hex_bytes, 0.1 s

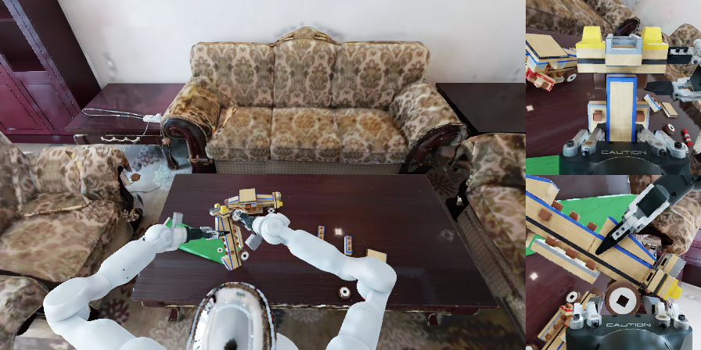R -144 972 704, -57 54 61, -55 -81 20, 59. L -192 1035 669, 83 44 35, 56 -55 -62, 31. Camera 1262, -2 71 70, 100 3 0

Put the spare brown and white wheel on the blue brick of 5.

7F87F475380080080066D800800800800800800FFF
